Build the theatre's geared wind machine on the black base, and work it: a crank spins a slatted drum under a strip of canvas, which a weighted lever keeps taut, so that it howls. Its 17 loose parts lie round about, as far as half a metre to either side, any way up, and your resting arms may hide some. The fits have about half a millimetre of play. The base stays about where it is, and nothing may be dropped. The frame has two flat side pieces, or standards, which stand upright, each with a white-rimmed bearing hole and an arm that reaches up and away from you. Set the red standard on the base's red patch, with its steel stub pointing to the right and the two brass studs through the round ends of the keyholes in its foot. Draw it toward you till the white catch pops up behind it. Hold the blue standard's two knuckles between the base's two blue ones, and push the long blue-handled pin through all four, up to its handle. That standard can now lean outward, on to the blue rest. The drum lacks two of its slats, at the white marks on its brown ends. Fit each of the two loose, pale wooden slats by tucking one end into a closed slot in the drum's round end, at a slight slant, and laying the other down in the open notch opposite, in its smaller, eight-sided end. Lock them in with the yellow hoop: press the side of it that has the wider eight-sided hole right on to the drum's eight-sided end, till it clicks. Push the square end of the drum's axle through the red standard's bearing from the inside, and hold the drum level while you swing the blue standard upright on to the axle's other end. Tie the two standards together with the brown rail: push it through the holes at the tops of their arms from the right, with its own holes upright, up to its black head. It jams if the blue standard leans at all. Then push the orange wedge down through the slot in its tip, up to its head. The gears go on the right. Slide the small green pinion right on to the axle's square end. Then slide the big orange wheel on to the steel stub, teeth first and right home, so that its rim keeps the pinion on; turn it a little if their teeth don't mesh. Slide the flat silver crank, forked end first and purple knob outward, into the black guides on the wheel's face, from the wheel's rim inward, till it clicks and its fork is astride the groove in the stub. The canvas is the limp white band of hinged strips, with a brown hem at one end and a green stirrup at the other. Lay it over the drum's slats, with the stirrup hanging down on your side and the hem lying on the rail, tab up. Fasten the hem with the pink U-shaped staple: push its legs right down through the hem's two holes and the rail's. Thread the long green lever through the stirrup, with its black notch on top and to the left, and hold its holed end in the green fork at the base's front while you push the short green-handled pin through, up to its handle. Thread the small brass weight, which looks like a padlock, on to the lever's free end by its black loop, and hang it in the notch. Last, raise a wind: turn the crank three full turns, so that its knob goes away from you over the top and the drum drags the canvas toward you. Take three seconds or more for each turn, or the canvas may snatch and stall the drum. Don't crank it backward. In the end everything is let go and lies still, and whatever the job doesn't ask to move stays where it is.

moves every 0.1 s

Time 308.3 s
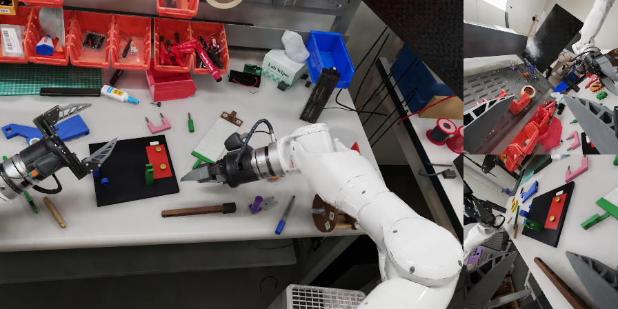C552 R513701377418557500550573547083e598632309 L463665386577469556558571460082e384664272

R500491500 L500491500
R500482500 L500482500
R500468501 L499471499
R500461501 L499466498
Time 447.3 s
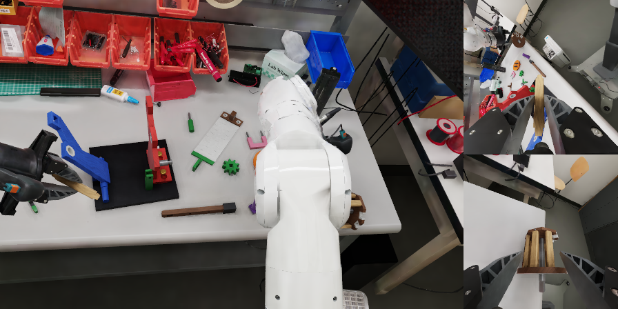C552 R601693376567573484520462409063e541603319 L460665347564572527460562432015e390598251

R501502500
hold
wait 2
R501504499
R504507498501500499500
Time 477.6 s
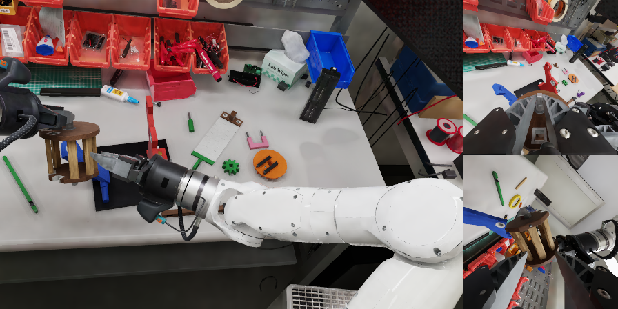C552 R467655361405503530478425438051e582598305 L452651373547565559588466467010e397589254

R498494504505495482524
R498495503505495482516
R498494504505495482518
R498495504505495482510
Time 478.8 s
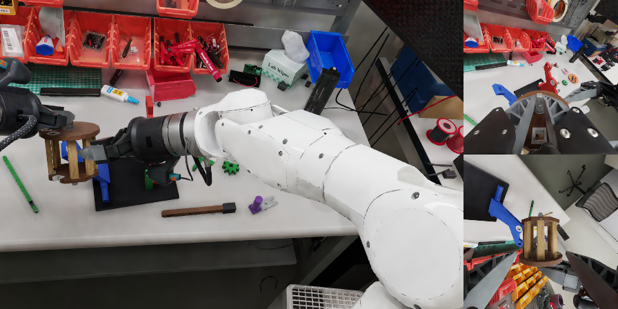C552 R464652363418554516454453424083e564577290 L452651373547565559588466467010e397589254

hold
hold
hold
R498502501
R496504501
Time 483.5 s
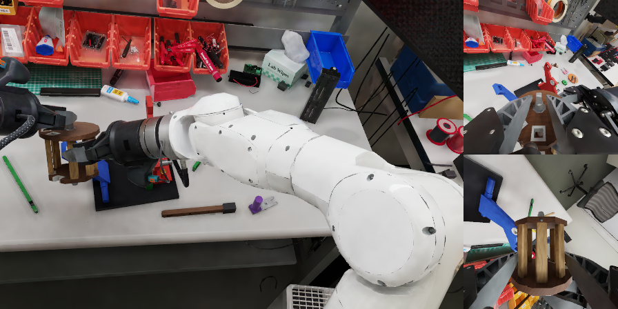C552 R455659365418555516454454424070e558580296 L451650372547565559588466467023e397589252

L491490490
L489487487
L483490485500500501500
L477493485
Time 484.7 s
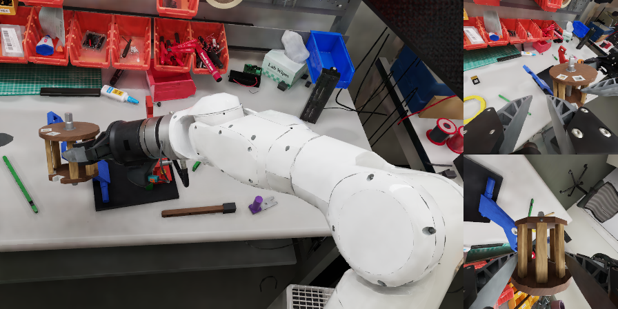C552 R455659365418555516454454424070e558580296 L426655360543572554589476461025e395594241

L476521494498503505507
L472525494498503505500
L481517496499502503500
R500499500499501502490 L481518495499501503500e500499502
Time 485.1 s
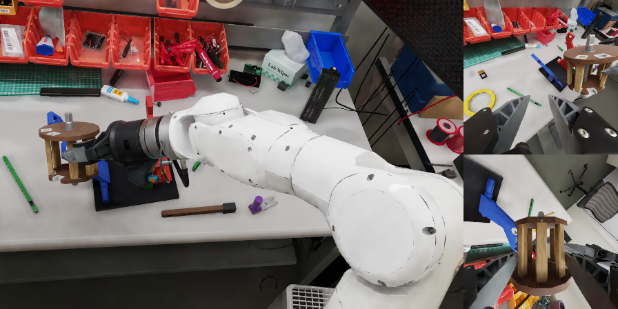C552 R455658365418554516454454424070e558580296 L417663358541575552588481457030e393596242

R500499500498502504490 L477522494499502504500e500499503
R500499499497502504490 L472527492498503505500
R501500499498501503490 L481518495499502503500
R500499500497502505490 L482519495499501503500
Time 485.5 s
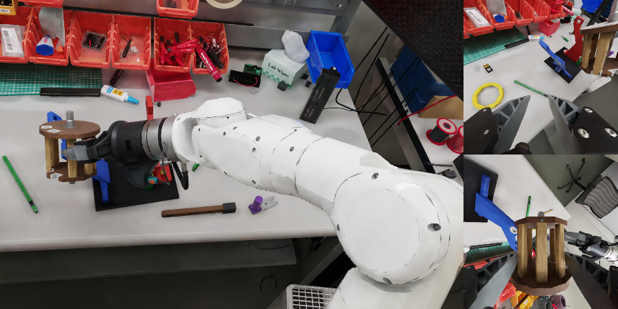C552 R455658365415551517455449426070e560581297 L409672356538578549588486454030e393596243

R500498499496504507490 L478524495499502504500
R500499499495504508490 L474529493498503504500
R501500499497502505490 L482519495499502503500
R500499498496503506490 L482519495499501503500
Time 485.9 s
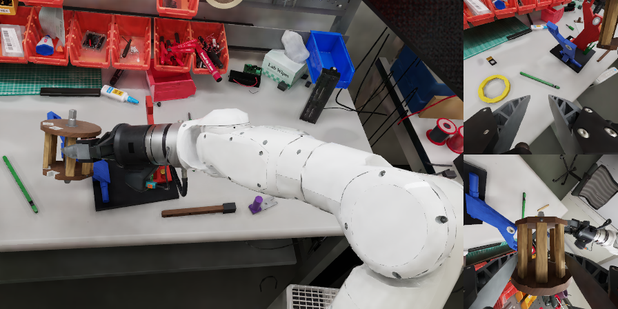C552 R455657365412544519457442431070e563582298 L400680354536581547587490451030e391598245

R500497499495505509490 L479524495499502504500
R500498498494505510490 L476530493498503504500
R500499498496503507490 L484520495499502503500
R499498498496503508490 L483521495499501503500
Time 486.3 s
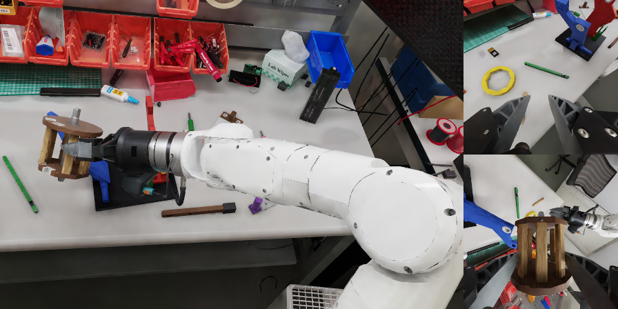C552 R455656365409535522460434437070e566585300 L393689353533583545585494448030e389600248

R499497499495504510490 L479525495499502504500
R500499498493505510490 L476531493498502504500
R500499498495503507490 L484520495
R499498497495504508490 L486520495499501502500
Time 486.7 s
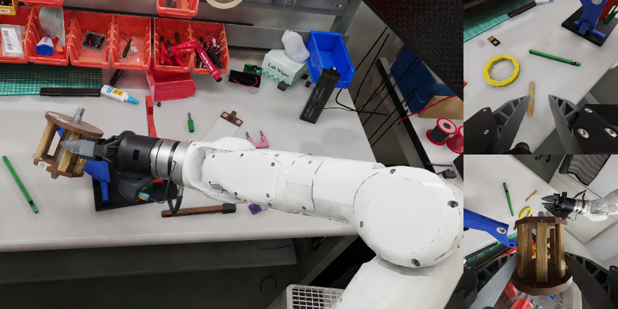C552 R455655365407525526464425444070e570588303 L386699351530585543584498446030e387603250

R499497499495505510490 L484522495499502502500
R500499496494504510490 L484523494499501502500
R500499498496502507490 L489514496
R500499498496503507490 L492512497499500501500
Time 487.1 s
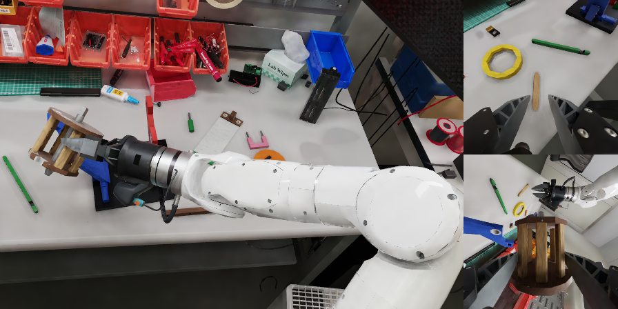C552 R455654365406516530470419450070e572592305 L381706350529586542583499445030e385606252

R500497499496504509490 L492512498
R499499497495504509490 L492511498500501501500
R499499498495503507490 L493508498
R499500497497501504490 L495506498
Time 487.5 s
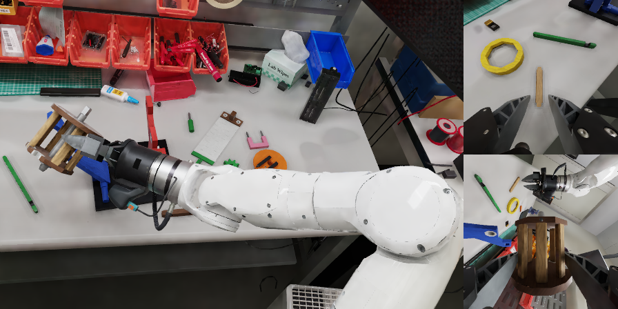C552 R455653365406508534476413456070e574596308 L378709349528586542583500444030e384608253

R500497498496504508490 L498503499
R500495498493507514490
R499498496490507517490
R499499497490507517490
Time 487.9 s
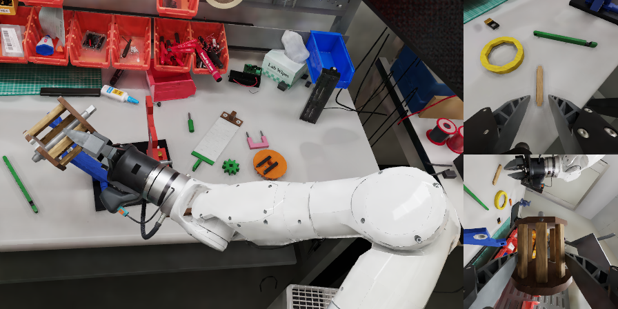C552 R455651366410494543490407465070e576603312 L378710349528586542583500444030e384608253

R499499497491507516490
R499499496491507516490
R499499496491506515490
R498500496492505513490
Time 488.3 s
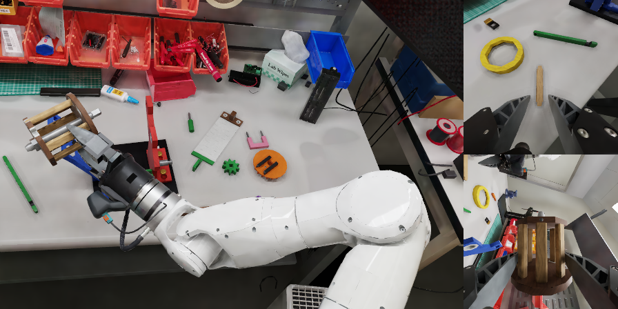C552 R455650366418480554507403476070e577615318 L378710349528586542583500444030e384608253

R499499497494504510490
R498499496495503508490
R498499496497501505490
R498500496
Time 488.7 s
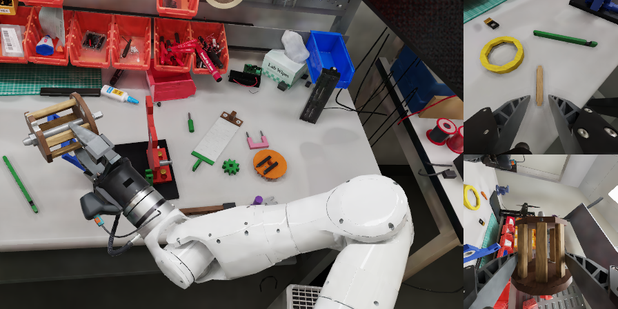C552 R455649366422476558515403480070e577622321 L378710349528586542583500444030e384608253

R499500497
R499499497
R499499498
R499499498
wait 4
L501503501499500501500
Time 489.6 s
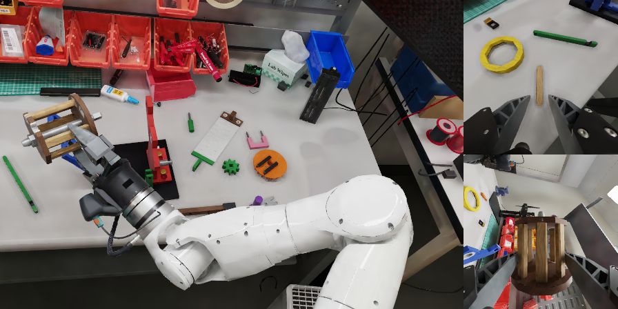C552 R455649365422476558516403481070e576622321 L378710349528587542583500444030e384608253

L502505502
L504505504499501501500
L504506504
L504505505
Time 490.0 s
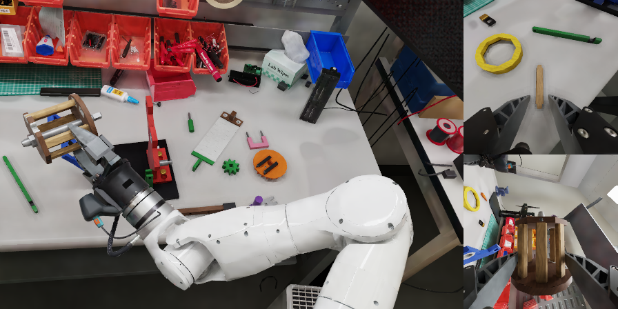C552 R455649365422476558516403481070e576622321 L379712350527587540582501443030e384610254

L503506504500500501500
L502506504
L504506503
L503505502
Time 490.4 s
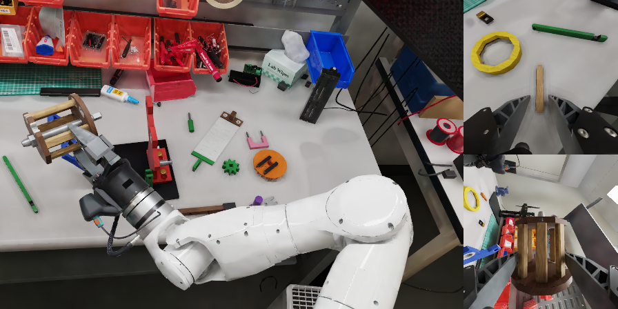C552 R455649365422476558516403481070e576622321 L379715351526588540582502443030e383611255

L503505503
L503506504
L503506504
L501503502
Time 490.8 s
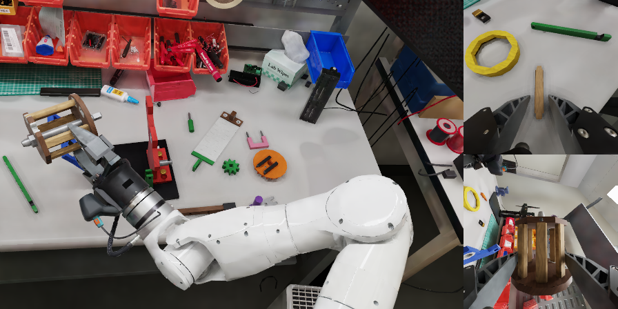C552 R455649365422476558516403481070e576622321 L380717353526588541582502443030e382613256

hold
hold
hold
L500501499499500500471
L500501499499500500471
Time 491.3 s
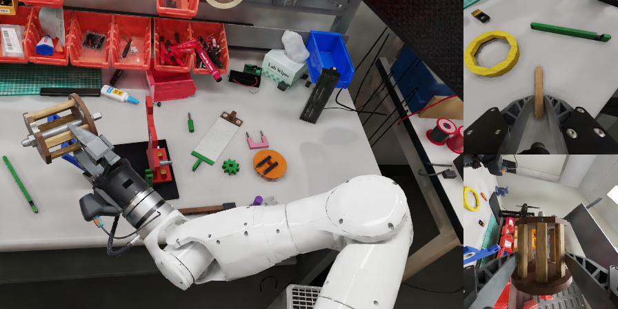C552 R455649365422476558516403481070e576622321 L380717353526588540582501443016e382613256

L499501500500500500484
L499501500500500500487
L500501499500499500487
L500501499500499500487
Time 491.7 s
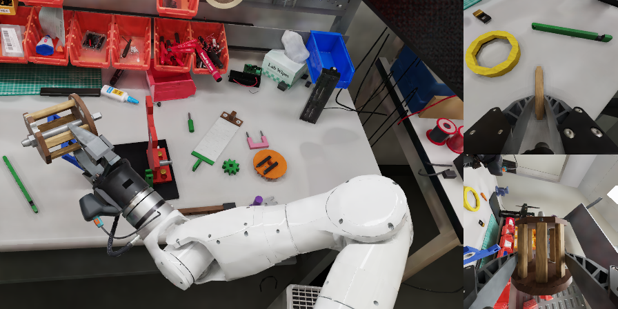C552 R455649365422476558516403481070e576622321 L380717353526587541583502444014e382613256

hold
hold
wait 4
L500496499
L500491499
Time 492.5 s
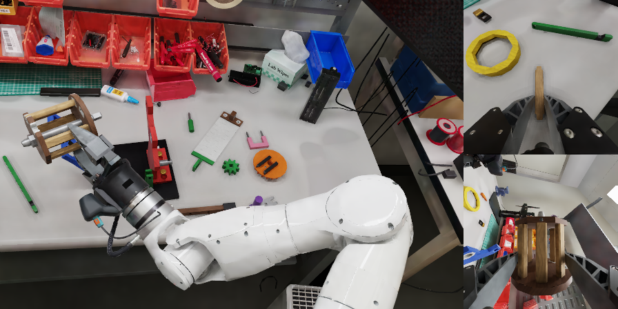C552 R455649365422476558516403481070e576622321 L380716352526588540583501444014e382613256

L503481502
L505473505
L509463510501502501490
L511458512
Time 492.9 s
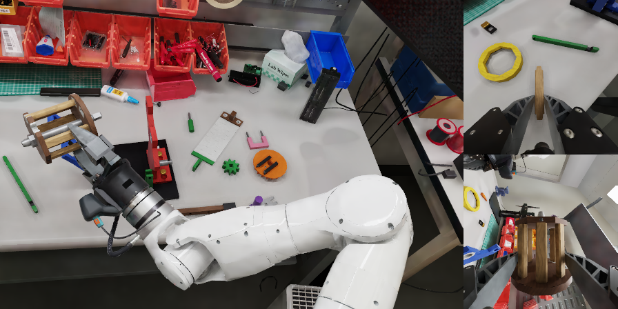C552 R455649365422476558516403481070e576622321 L382706354525588539582501443014e384608255

L516452516502502501490
L519449517502502502490
L523447517501503503490
L525448517501504503490
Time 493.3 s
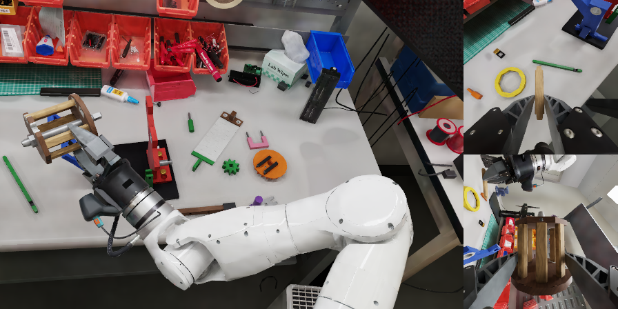C552 R455649365422476558516403481070e576622321 L389687359524589539581504441014e388601255

L527449515502505503490
L527449514502504503490
L529449512502504504490
L530450511502505504490
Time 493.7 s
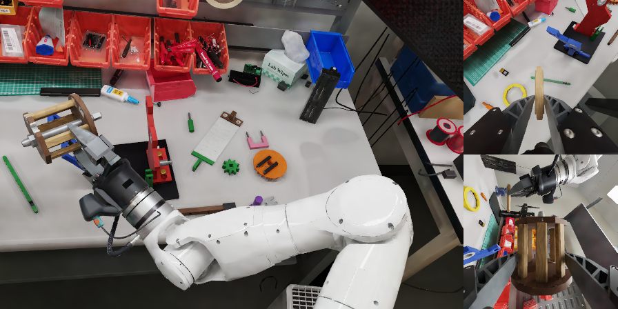C552 R455649365422476558516403481070e576622321 L400668364522589539577509437014e394593257

L533452509501505504490e517481504
L534453508501505505490
L537454506502506505490
L538455503502506505490
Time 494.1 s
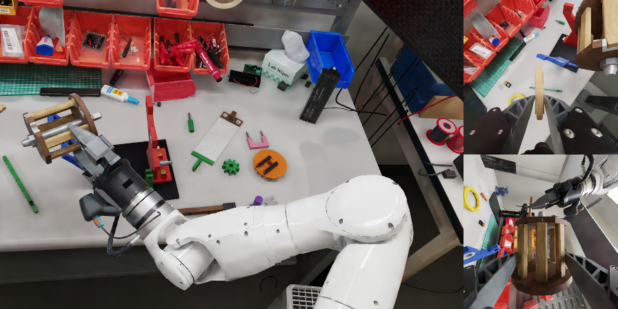C552 R455649365422476558516403481070e576622321 L413650366519590539572514432014e402585258

L541459499502506505490
L543462497502506505490
L540471493501505505490e530479493
L536479491501504504490e529482491
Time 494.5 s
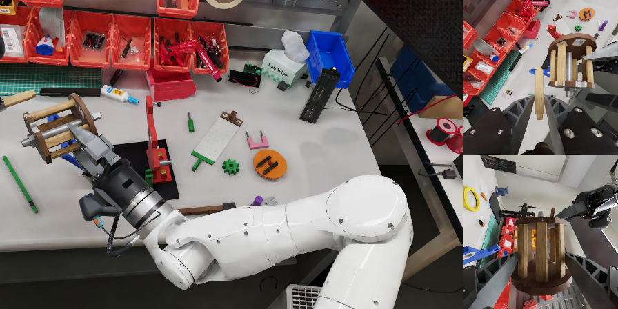C552 R455649365422476558516403481070e576622321 L429637364515591539566520428014e411577257

L531484490501504504490
L528490490501504503490
L527495490501504503490
L523498491501503502490e519491491
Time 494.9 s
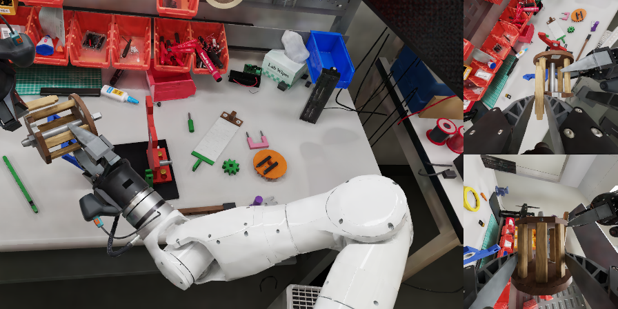C552 R455649365422476558516403481070e576622321 L439633361514591539562523425014e417574254

L516498494e519491493
L509502495500501502490
L509505495
L511505495
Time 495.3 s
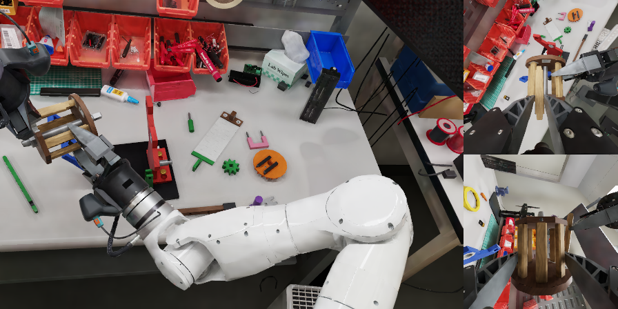C552 R455649365422476558516403481070e576622321 L443635359513591539561524424014e422572251

L509503496e512496495
L507502497e514495495
L502503498
L502506499
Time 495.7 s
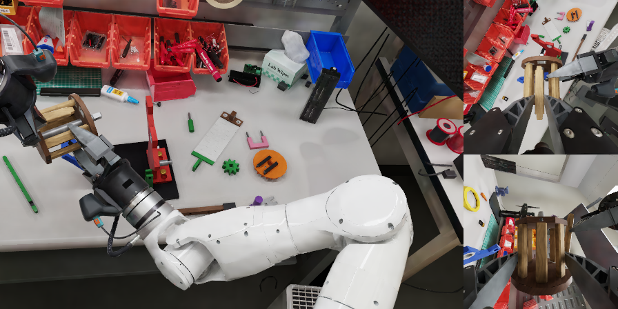C552 R455649365422476558516403481070e576622321 L445636358512591539561525424014e425571250

L503507499
L503505499
L503502499
L503500500e506498499
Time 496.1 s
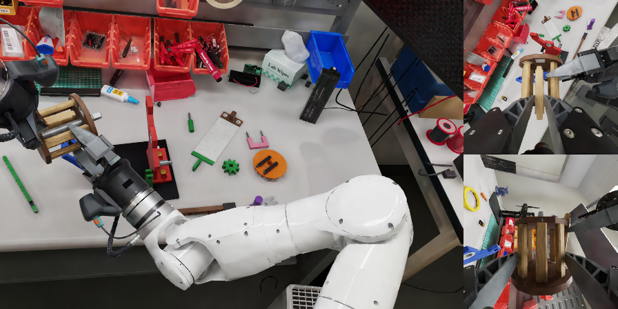C552 R455649365422476558516403481070e576622321 L445638358512591539561524424014e425571250

L502499500e506498499
hold
L502499499
hold
